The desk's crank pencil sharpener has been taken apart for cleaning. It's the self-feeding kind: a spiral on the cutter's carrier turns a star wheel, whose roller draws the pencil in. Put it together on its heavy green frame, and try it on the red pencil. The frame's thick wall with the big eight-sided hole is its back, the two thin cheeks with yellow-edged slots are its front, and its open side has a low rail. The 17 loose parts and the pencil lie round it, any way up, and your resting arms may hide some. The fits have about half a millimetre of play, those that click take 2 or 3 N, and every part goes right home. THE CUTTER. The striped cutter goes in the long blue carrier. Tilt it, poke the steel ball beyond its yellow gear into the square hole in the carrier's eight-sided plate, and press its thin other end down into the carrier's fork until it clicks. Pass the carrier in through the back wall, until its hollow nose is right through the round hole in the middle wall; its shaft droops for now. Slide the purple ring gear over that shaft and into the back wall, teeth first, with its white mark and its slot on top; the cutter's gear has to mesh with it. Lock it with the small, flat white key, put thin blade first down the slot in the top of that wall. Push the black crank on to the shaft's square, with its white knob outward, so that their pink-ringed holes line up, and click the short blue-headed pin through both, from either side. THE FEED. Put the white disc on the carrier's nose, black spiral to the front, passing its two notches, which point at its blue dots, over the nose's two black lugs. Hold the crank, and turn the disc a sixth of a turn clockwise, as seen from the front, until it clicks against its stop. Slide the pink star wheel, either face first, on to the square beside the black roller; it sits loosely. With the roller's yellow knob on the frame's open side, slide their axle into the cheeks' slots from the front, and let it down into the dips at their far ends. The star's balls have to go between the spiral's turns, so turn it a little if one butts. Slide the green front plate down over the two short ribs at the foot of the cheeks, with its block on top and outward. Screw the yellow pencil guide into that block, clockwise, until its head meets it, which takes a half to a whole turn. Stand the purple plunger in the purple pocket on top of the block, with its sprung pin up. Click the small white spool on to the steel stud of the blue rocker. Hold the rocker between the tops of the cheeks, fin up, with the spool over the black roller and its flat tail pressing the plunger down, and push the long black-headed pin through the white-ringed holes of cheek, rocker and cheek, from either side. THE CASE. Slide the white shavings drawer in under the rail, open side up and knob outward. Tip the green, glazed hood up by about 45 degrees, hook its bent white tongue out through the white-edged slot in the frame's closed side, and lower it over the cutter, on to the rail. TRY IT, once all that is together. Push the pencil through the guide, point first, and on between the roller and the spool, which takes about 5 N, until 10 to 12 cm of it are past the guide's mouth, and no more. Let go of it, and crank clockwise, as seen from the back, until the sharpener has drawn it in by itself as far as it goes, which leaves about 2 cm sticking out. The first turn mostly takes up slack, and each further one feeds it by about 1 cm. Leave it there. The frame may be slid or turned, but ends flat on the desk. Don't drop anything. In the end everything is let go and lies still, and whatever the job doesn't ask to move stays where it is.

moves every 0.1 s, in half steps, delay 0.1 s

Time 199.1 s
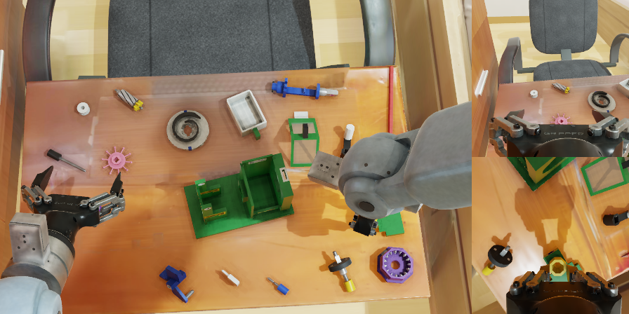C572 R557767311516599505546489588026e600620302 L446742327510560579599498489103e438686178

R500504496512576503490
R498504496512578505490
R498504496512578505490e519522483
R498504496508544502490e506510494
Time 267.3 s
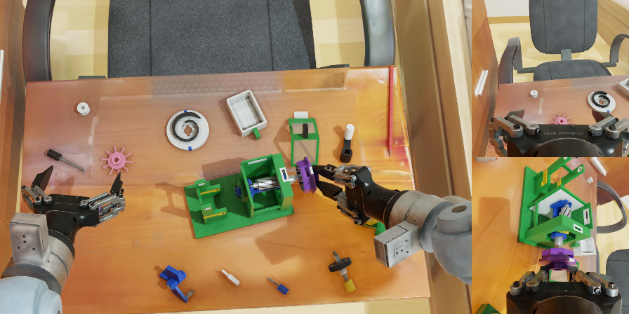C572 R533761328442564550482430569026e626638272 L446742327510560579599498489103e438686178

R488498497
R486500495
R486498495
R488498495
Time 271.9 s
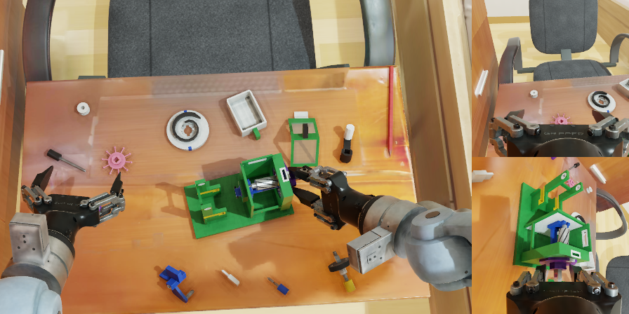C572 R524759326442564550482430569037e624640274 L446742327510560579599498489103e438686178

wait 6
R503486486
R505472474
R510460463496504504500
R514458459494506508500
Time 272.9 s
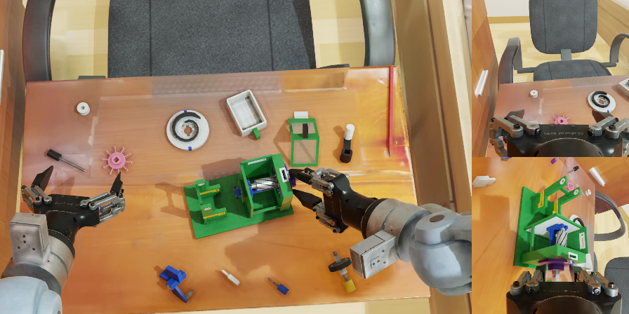C572 R524755323441564550482430569037e626637272 L446742327510560579599498489103e438686178

R526456457485512515486
R542456464479518519486
R548464469477520519489
R540468466477520521500
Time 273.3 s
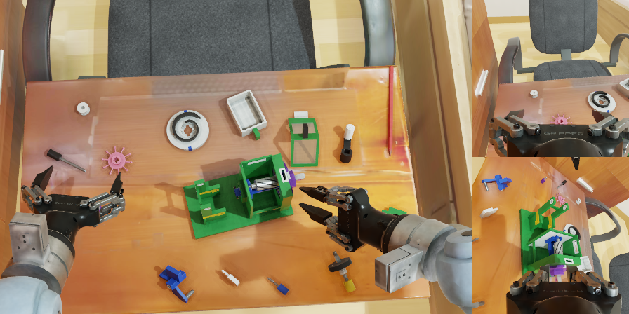C572 R527746314437562547496437578025e632631263 L446742327510560579599498489103e438686178

R530482458475522521500
R525494451475524519500
R509506440475524517500e512504465
R502516434475524517500e506514470
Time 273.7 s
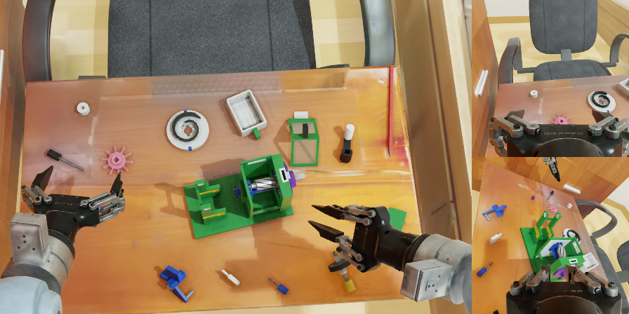C572 R530741307434559546515450586023e636627256 L446742327510560579599498489103e438686178

R488526435475526517500
R483536439475526515500
R488528459486514507500
R488536467486514505500
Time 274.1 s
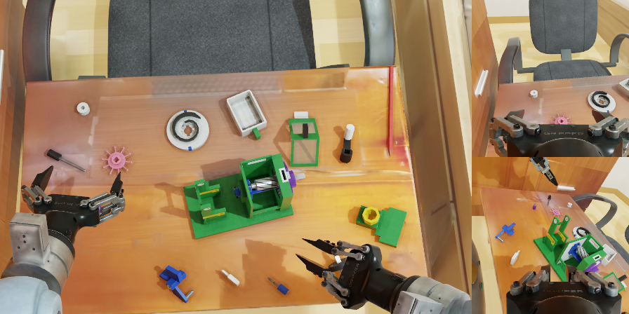C572 R525744294433558547536470588023e635633254 L446742327510560579599498489103e438686178

R478548471484520507500
R476546467484516507500
R481550473484516505500
R479554481484518505500
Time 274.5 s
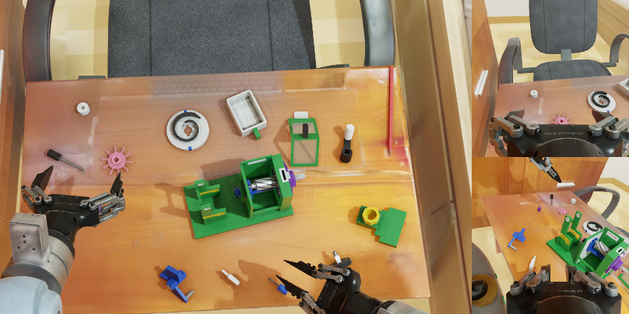C572 R518750288434558548548483586023e631642257 L446742327510560579599498489103e438686178

R471554476486516505500
R493540488492510500500e484538491
R499536490492508498500e489530487
R498536492492510500500
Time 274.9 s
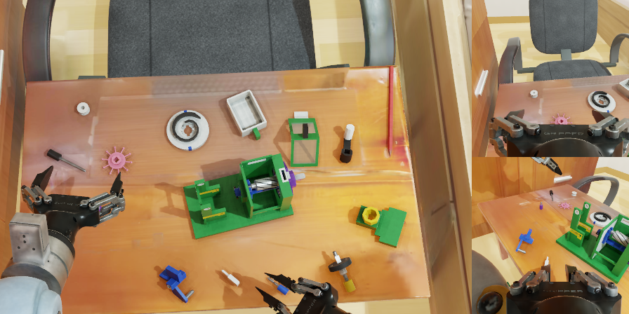C572 R511756284435558549556492583023e626652258 L446742327510560579599498489103e438686178

R493534488492510500500
R500532492494508498500
R504528494496506498500
R506526496496506498500
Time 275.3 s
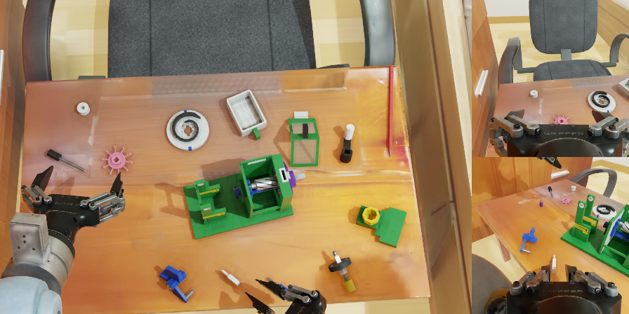C572 R507760282437559550560497580023e623657258 L446742327510560579599498489103e438686178

R506524494496506498500
R506522496496504498500
R508524496496504498500
R508522498496504498500
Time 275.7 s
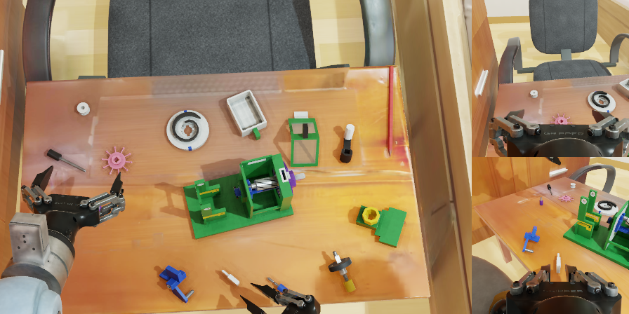C572 R505762281437559550563500578023e621660258 L446742327510560579599498489103e438686178

R512518497
R516514501
R516514501
R516514501
R516514501
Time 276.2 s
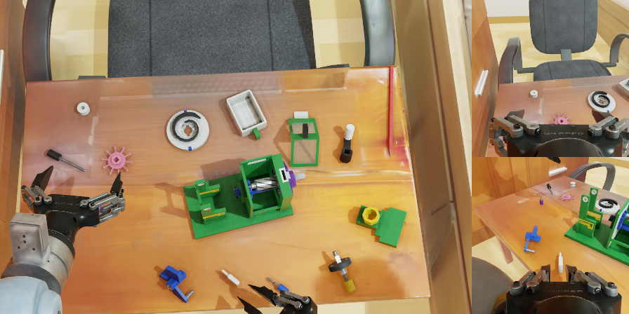C572 R504763281437559550564502577023e621661258 L446742327510560579599498489103e438686178

R512510501
R510506501
R506504500
R504502500
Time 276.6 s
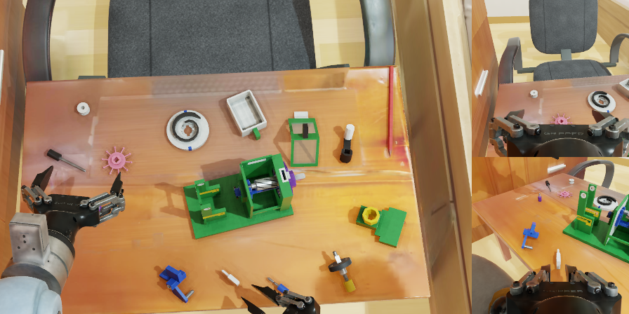C572 R506764281438560550564501577023e621661258 L446742327510560579599498489103e438686178

hold
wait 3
R487516511
R473530525
R464530528
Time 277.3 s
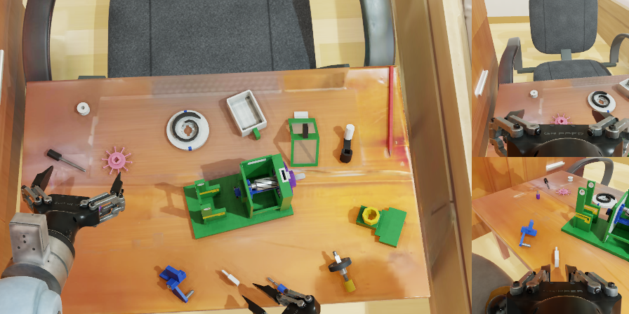C572 R505767282439561551564501577023e620662258 L446742327510560579599498489103e438686178

R471526524502496500500
R481518517
R487512513
R492504506500500500477
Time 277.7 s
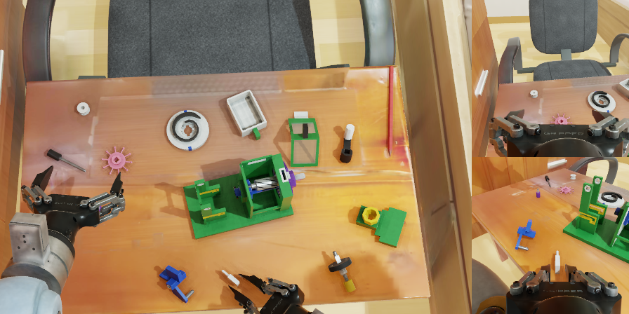C572 R501771286438561550563500578023e615666260 L446742327510560579599498489103e438686178

R494500502500500500477
R494498500500500500486
R494498500500500502494
R494498500500500502494
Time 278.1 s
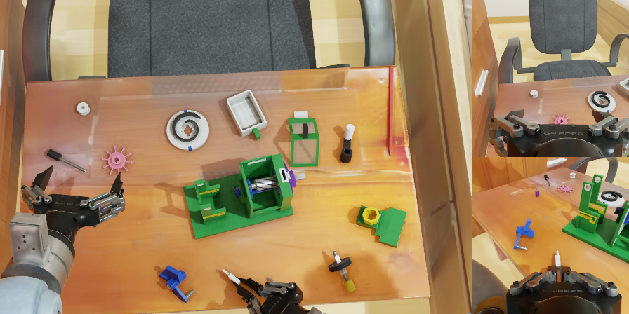C572 R500772287439561550563500577007e614667261 L446742327510560579599498489103e438686178

R494498500500500502494
R496480500
R498464500
R500452502
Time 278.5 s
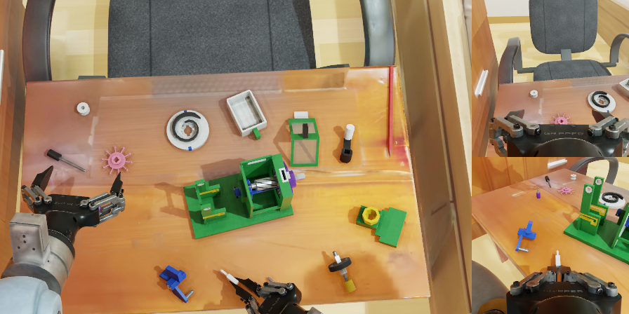C572 R500770287438561550563501577007e615666261 L446742327510560579599498489103e438686178

R498452502
R498470500
R498486500e509496490
Re505500490
